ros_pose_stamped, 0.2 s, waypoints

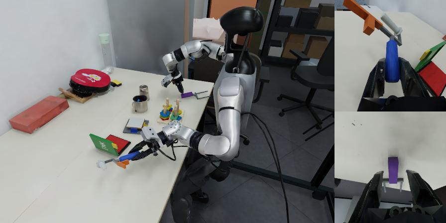R 271 -221 46, -32 -15 -94, 44 -90 -1, 39. L 273 351 84, 68 65 -33, 73 -64 25, 20. Camera -16 792 627, 28 -77 -57, -94 -35 0
right_pose: {position: {x: 0.2706, y: -0.2214, z: 0.0458}, orientation: {x: 0.958, y: 0.224, z: -0.176, w: 0.036}}
right_gripper: {position: 0.0390}
left_pose: {position: {x: 0.2730, y: 0.3506, z: 0.0840}, orientation: {x: -0.711, y: -0.402, z: -0.559, w: 0.142}}
left_gripper: {position: 0.0200}

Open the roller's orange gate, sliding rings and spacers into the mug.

right_pose: {position: {x: 0.2707, y: -0.2214, z: 0.0455}, orientation: {x: 0.958, y: 0.226, z: -0.171, w: 0.037}}
right_gripper: {position: 0.0402}
left_pose: {position: {x: 0.2480, y: 0.3577, z: 0.0363}, orientation: {x: -0.686, y: -0.484, z: -0.526, w: 0.136}}
left_gripper: {position: 0.0077}
